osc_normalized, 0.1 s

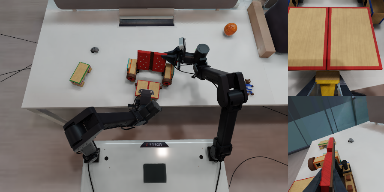R 472 -56 158, 15 99 0, 94 -14 -30, 19. L 272 36 22, 70 -11 -71, -16 -99 0, 30. Camera -42 57 907, 36 -1 -93, -1 -100 1

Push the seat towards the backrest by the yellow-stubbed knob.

[-0.011, 0.001, 0.003, -0.005, -0.029, 0.001, 1.00, 0.000, 0.000, 0.000, 0.000, 0.000, 0.000, 1.00]
